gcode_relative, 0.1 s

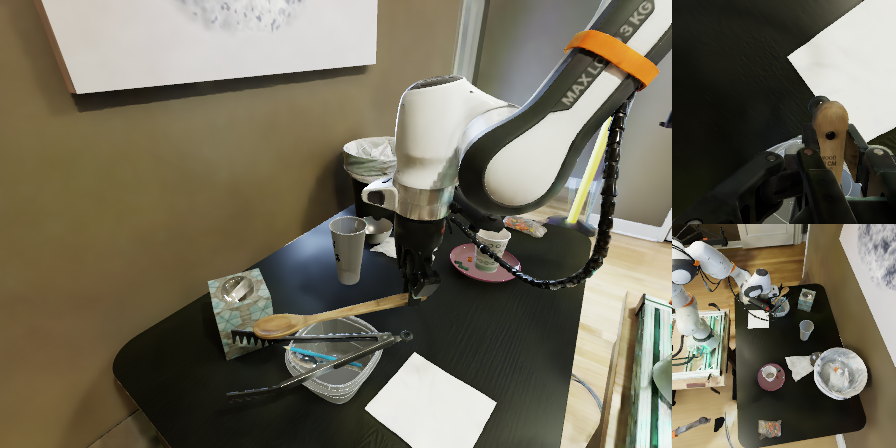R 412 174 185, 1 -1 -100, -78 62 -1, 22. Camera 208 586 566, 60 -65 -47, -75 -67 -3

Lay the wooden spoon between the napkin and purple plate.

G91 G1 X-8.4 Y-12.2 Z-3.3 A0.0 B0.1 C-2.6 S0.3
